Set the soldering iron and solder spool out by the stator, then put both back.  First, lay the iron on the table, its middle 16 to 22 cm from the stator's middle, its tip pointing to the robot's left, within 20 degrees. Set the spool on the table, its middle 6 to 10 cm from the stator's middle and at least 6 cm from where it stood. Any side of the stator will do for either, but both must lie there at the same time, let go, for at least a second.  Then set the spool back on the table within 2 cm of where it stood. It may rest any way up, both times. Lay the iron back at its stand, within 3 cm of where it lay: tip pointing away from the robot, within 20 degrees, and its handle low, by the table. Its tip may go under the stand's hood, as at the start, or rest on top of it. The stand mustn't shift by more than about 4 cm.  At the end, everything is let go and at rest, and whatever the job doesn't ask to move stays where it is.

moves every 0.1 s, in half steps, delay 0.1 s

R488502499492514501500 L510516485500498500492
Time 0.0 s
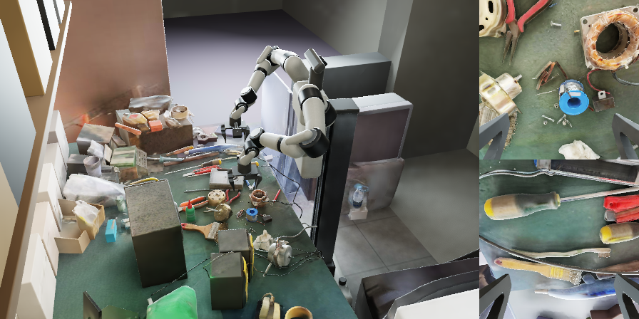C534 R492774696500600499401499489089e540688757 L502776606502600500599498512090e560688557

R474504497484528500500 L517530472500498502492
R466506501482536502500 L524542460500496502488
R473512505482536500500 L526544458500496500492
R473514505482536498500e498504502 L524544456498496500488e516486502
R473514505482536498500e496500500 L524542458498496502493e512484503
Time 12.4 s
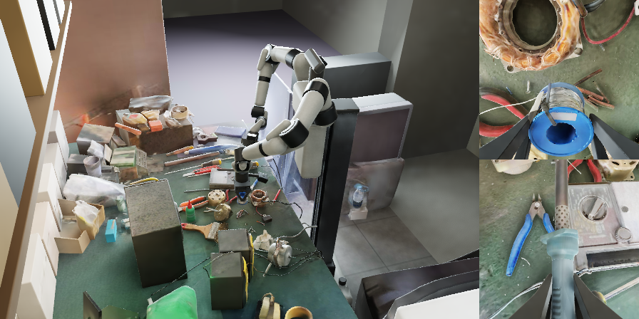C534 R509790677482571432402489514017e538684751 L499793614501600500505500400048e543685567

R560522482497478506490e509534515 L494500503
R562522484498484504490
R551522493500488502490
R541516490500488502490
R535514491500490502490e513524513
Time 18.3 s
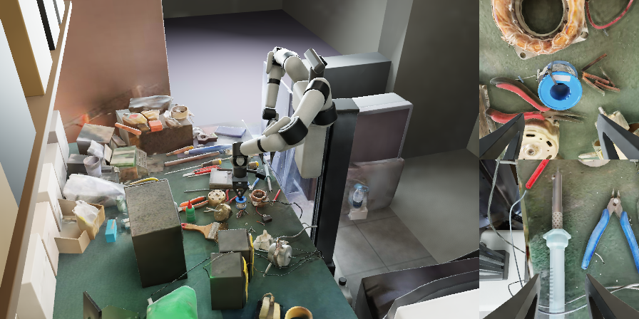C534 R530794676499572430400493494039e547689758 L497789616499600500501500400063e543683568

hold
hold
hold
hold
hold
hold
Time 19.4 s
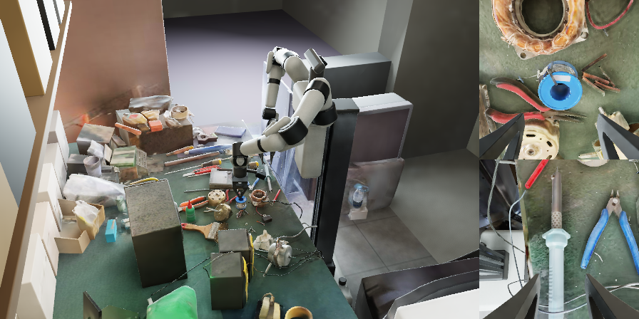C534 R530794676499572430400493494039e547689758 L497789616499600500501500400063e543683568

hold
R503522488 L502518500
R506542478500502498500 L506538501
R506552477 L504546502
R502544478 L498544504
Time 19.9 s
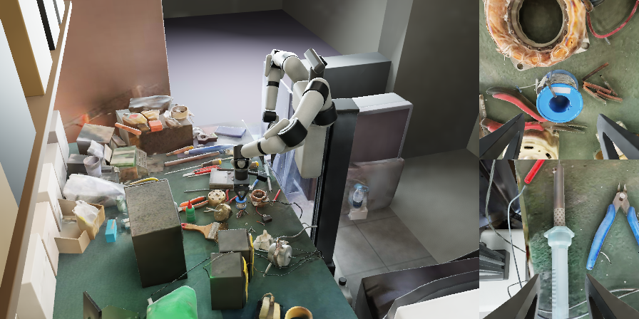C534 R531799675499572431400494495039e545693757 L499793616501600500501500400063e542685568

R497538488 L491536505
R497536494 L492532503
R496528496 L492524503
R496520496 L490520501
R494510495498502504462 L490512501500500502460
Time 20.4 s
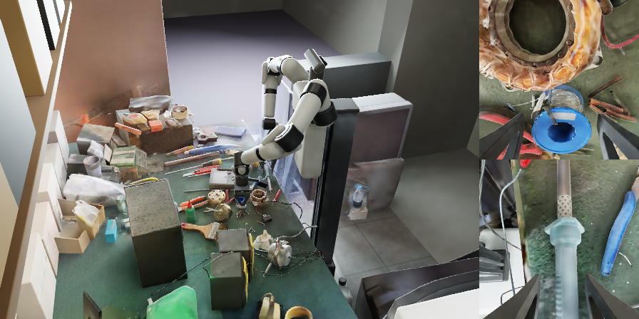C534 R532807674499573431400495495039e540701755 L500801616501600501501501400063e540690569

R492506495498502504462 L492504501500500502460
R500500500500500500476 L500500500500500500460
R500500500500500500485 L500500500500500500460
R498500498500500500485 L498500500500500500460
R498500496500500502485 L498500500500500500460
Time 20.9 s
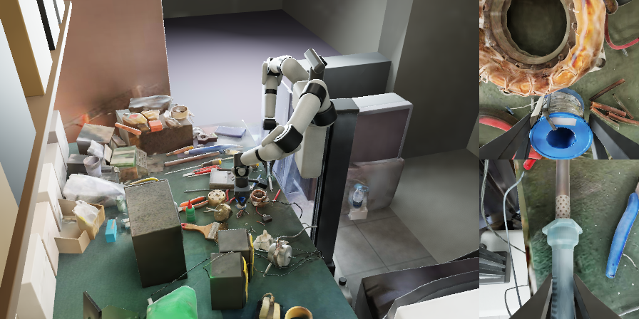C534 R533807673500572430400495496017e540701755 L500802616501600501501501400048e539691569

hold
hold
hold
hold
R498486498 L498488500
R496470498498500502490 L498476500500500502490
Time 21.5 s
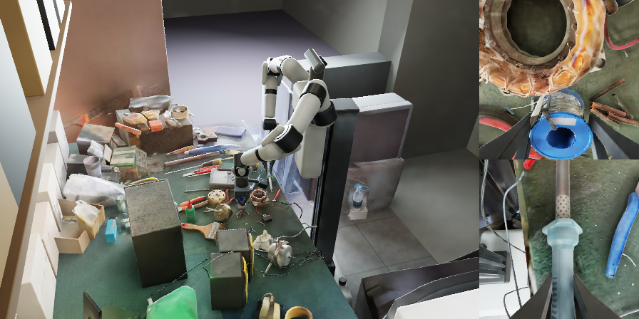C534 R533806673500572431400495496016e541701756 L500802616502600501501501400048e539691569

R496460500 L492466499
R493462505500500504490 L486460499
R498476502 L486472499
R498492502 L488486501
L492492501
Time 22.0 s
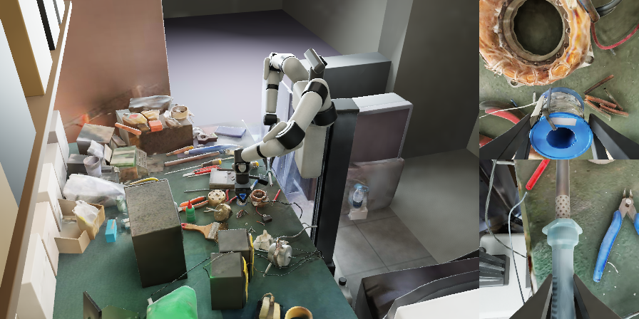C534 R533799672498571430400494496016e543695757 L500797616502600500501500400048e541687569

L492494501
L492494501
L492494501
L494494501
L496496502
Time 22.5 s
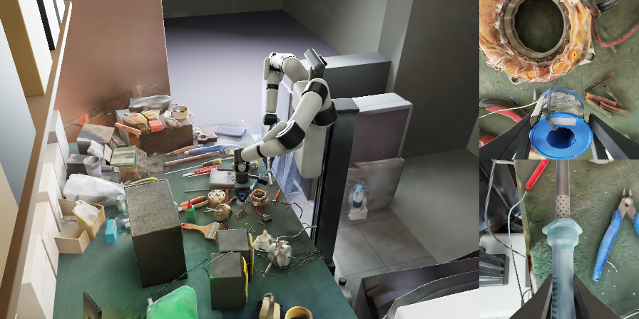C534 R532799673498571430400493496016e543695757 L500797616502600500501500400048e541687569

L496498500
hold
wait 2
R488474503 L501482494
R475450508 L505464490
R449450511500514500490 L505470488500484502490
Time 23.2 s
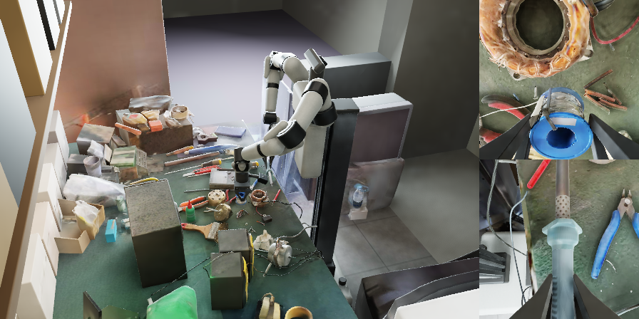C534 R531797674499572430400493495016e544693757 L500794616501600501501501400048e542686568

R434464514500528496490 L505488488500472502490
R445478511500526496490 L505500490500474500490
R441482512500524498490 L509502491500476498490
R432486513500528496490 L509502491500472498490
R430486513500526498490 L509502491500474498490
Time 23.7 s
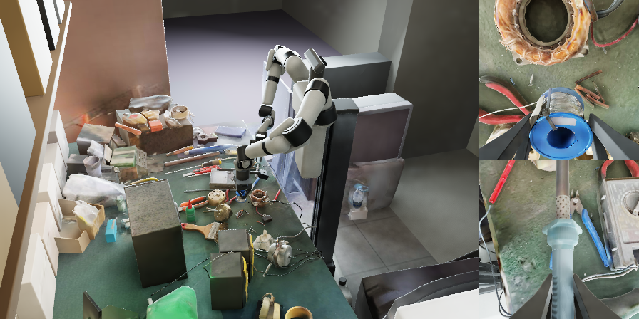C534 R518790677488572432401497514016e548687758 L500791614499600501521501402048e546683566

R432488513498526498490 L509504489500474498490
R428492517499530494490 L511506489500472498490
R432496517500526496490 L511506489500474498490
R438498514500528496490 L513506489500472498490
R434500514497532494490 L513506487500468500490
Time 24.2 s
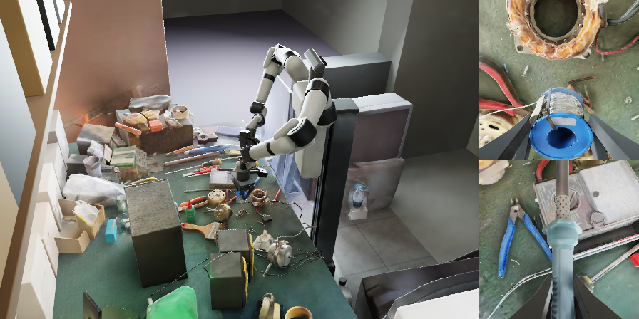C534 R501787681475573436407500537016e547686758 L500790611499600501543501410048e550682564

R445498507496524496490 L511506489500476498490
R447502507497524494490 L511506489500476498490
R439506510497528492490 L509506489500470498490
R439502508498524496490 L511506489500476498490
R443502506496524496490 L511506487498476498490
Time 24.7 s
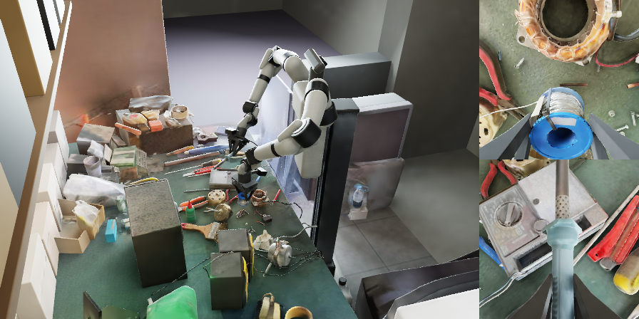C534 R486787685464573442418505557016e543689757 L502791609499600501563501422048e553682563

R439506508495530491490 L511506487500470498490
R443502506496524496490 L511506489500474498490
R443500504498524496490 L511506489500474500490
R437506508497530492490 L513506489500470500490
R441502506497524494490 L513508491502476498490
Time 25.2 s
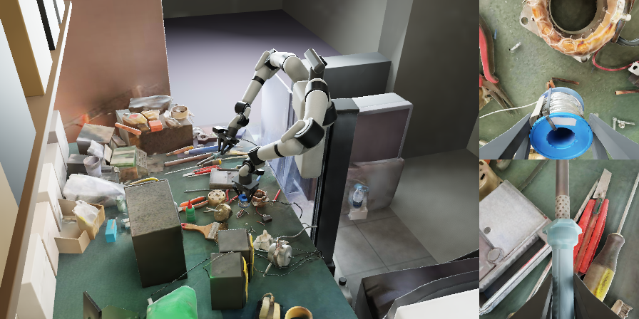C534 R472787688455574450434510574016e538692756 L502790606498600500579501439048e556682562

R445502505497522494490 L511508489500476498490
R439506508497528492490 L511506489500470500490
R443502504496524496490 L509506493500474500490
R443500503494524495490 L509506491502474498490
R439506508495530491490 L509506489502470500490
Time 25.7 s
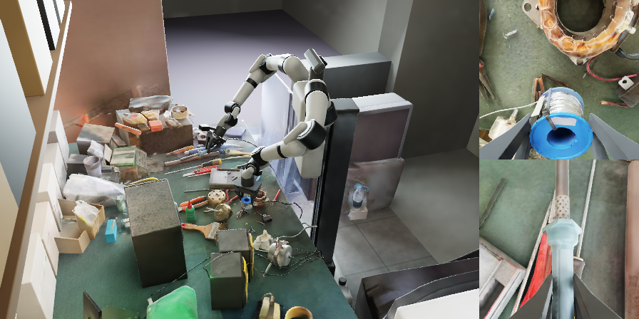C534 R456787692448575458452514586016e532697753 L505792603500600500591500458048e557682561

R443504506496526496490 L507504489500476500490
R448506501497524494490 L507504491500476500490
R441514504495528491490 L507504491500470500490
R447510503496524496490 L507504491500476500490
R452520499497522494490 L507506491500476500490
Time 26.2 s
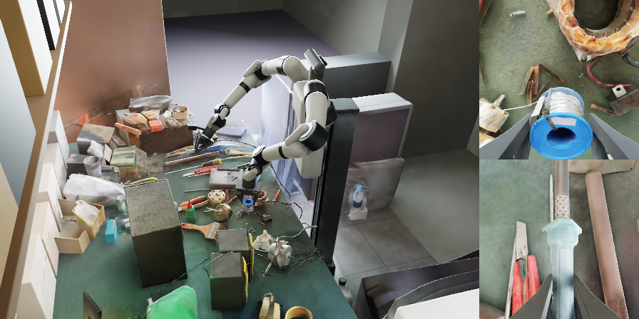C534 R441788696443577470474518595016e526703747 L506792600499600500598501481048e559683560

R448532499495522489490 L507506491500472500490
R448530499495522491490e460520452 L507506493500474500490
R458526494497518494490e464510452 L507506495500478500490
R465518491498512496490 L507506495500480500490
R463506488496512498490 L507506495500482500490
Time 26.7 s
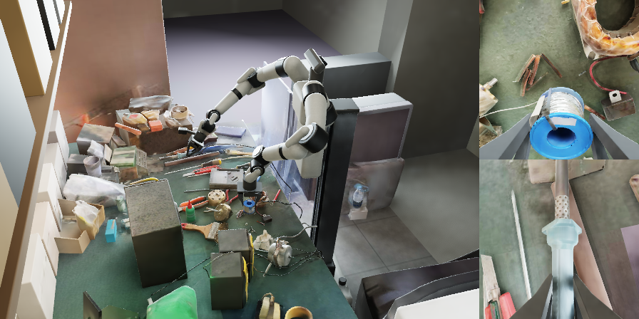C534 R430796699444580480492520598016e518708739 L507793599499600500600501502048e559685559

R471506491496510498490 L507506495500486498490
R482514494496508496490 L504506496500488498490
R491510491496506496490e485490472 L502504498500492500490
R497506490e486482477 L502510496
R493494487 L504512496500496500490
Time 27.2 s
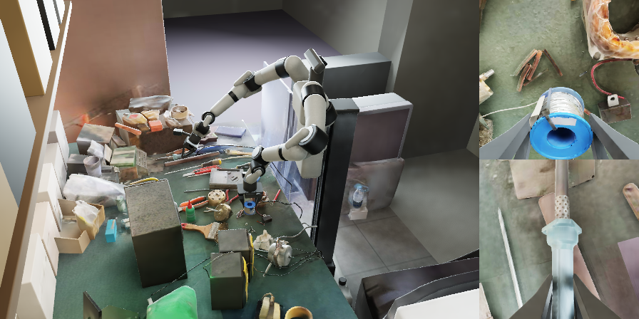C534 R426800700445582483500520598016e515710733 L507793598499600500599501511048e559686559

R485484488 L505514494
R493490491 L505514492
R497496492 L505514490498496500490
R497496494e493484485 L503514490
R497498494e492480483 L503512492
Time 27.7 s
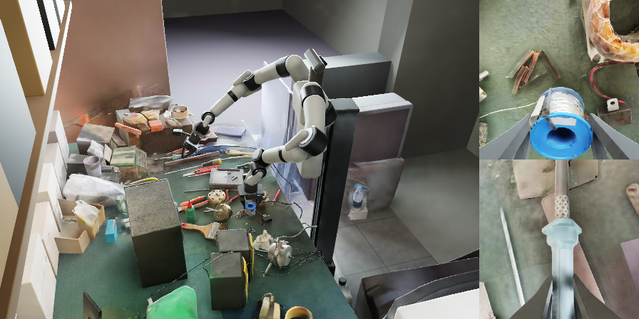C534 R425799699445582483500521598016e514708731 L508795598499600501599501513048e559687559

R496496496 L501508494
R496496498 L500506496
L500504496
R500500504 L500504496
L500504498
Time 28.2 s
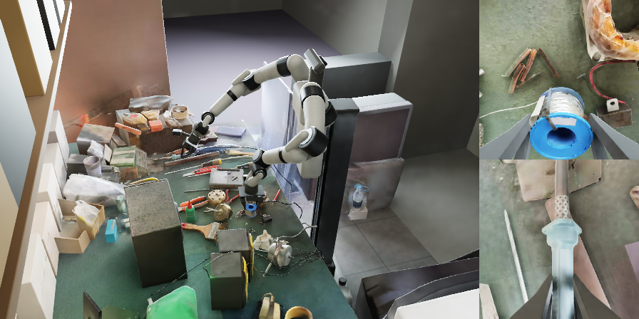C534 R425798698444581482500522598016e513707730 L508796597499600500599501514048e559688559

L500504498
hold
hold
hold
hold
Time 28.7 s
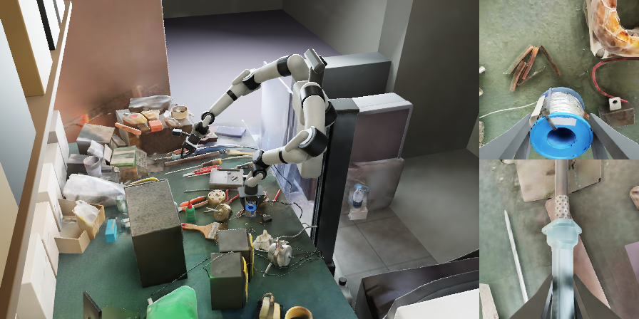C534 R425798698445581482500522598016e512706729 L508796596499600500599501514048e559688559

R480502502502502502490 L500510498
R457506504500506502490 L502522498
R444506501500508500490 L504522498
R446508493500506500490 L502516502
R461518488500504504490 L500510504
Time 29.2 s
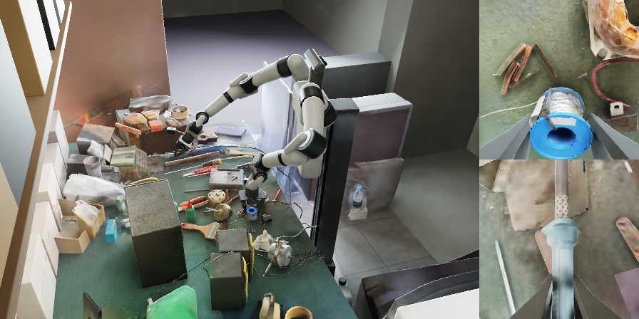C534 R415797701442580486505521598016e509708722 L509800596500600499599500515048e558690559

R471526487499504508490e485518432 L497508506
R483530490499504510490e493520451 L497508506
R491528491501502512490 L496508504
R499526494501500510490 L498504504502500500518
R506526499 L498500504502500500518
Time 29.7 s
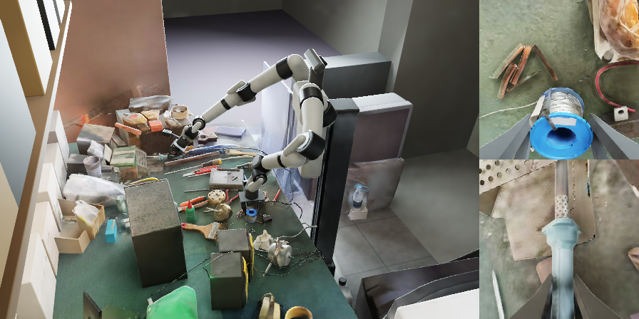C534 R407800700435575488507521597016e506712710 L509802595500600499599501515048e557692559

R506516503502500500527 L498476504502502500516
R504508500500500500527 L500452504
R508486499500500500523 L502434504
R516468502500500498505e508470543 L504432498
R523454508502498500507e512456557 L508436497
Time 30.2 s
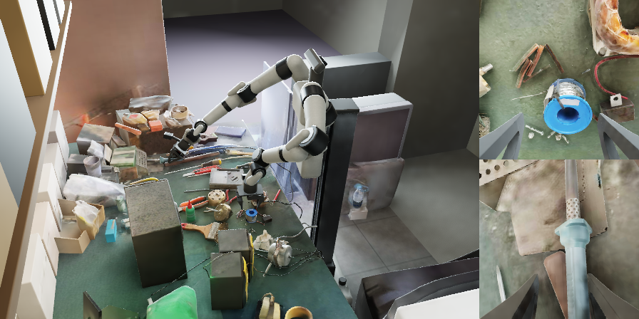C534 R409802696434574486505523597041e507713712 L507793596498600500599502514064e560686559

R526446523506498503507 L506438497
R536456524506494503517 L506464499
R538470518506492503514 L506490499
R534480517504494500508 L510502501
R527484517504496500500 L510502501
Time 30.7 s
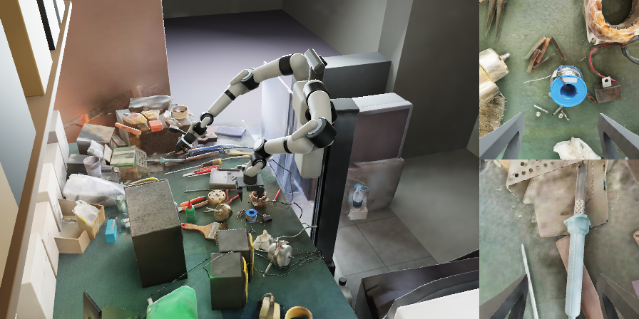C534 R416792696433572483498521598059e511703724 L506783596497600500599503514064e564679559

R521486514504498500510e509470513 L510502501
R521490510504498500510e507472507 L510502501
R516490506502496500506 L508502501
R510488499 L504500502
R511494507 L504500502e495492506
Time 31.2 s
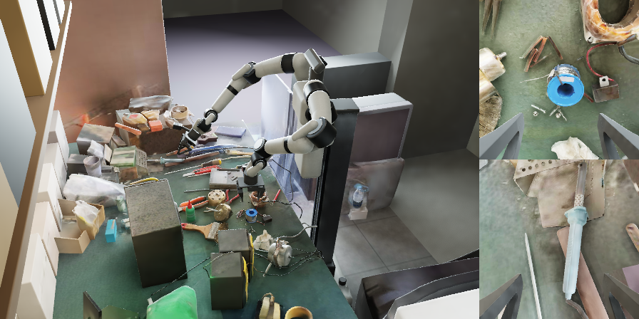C534 R421788696433572482494519598069e513697728 L507783596498600500599502514064e565679559

R515500512502500498500 Le495490506
R515500508 L488496499
R513498509502498500500 L486496501
R509498509 L496502500
R507502511e502490498 L500502498
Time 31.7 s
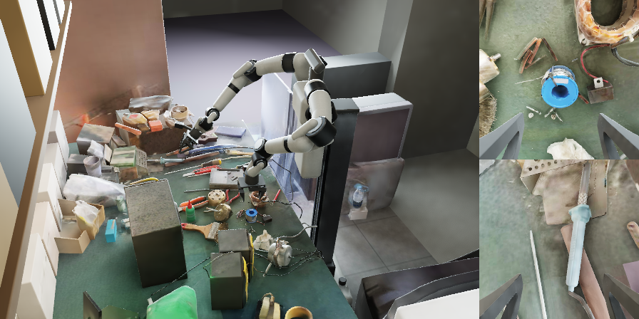C534 R423786696433572481492519598069e514695729 L509783596500600501599500515064e564678559

R505504507e500492496
R504502504
hold
hold
hold
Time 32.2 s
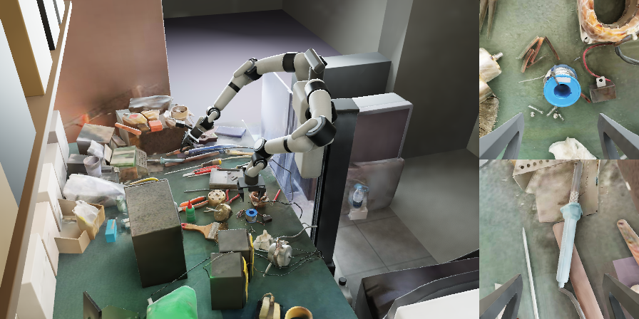C534 R424786699433572482493518598069e514694730 L508783596499600500599501515064e564678559

hold
hold
hold
hold
hold
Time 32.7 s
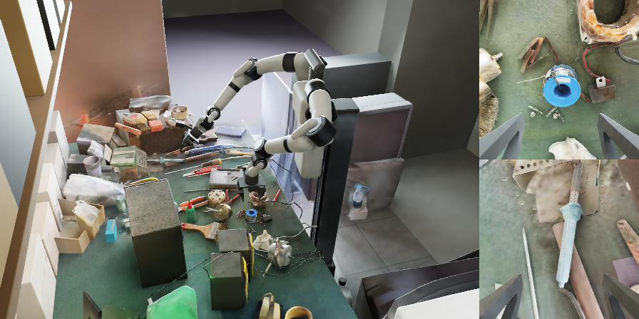C534 R424786699433572482493518598069e514694730 L508783596499600500599501514064e564678559

hold
hold
hold
hold
hold
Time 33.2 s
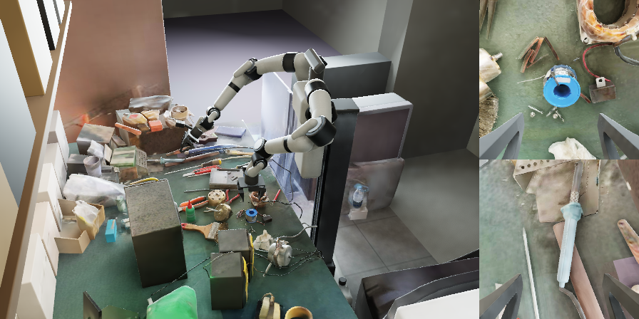C534 R424786699433572482493518598069e514694730 L508783596499600500599501515064e564678560

done
